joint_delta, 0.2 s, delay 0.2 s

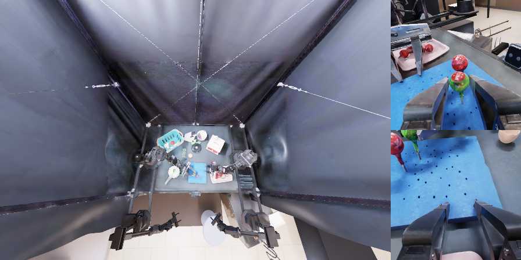R joints 36 14 58 55 -52 -17, -101 -97 29, 15 88 -46, 99 -16 2, 31. L joints -10 27 50 19 -71 1, -152 23 69, -48 -87 -12, -87 49 -9, 26. Camera -252 44 1246, 44 -3 -90, 0 -100 3

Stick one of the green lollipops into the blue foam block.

R500500500500500500499 L500500499500501499486
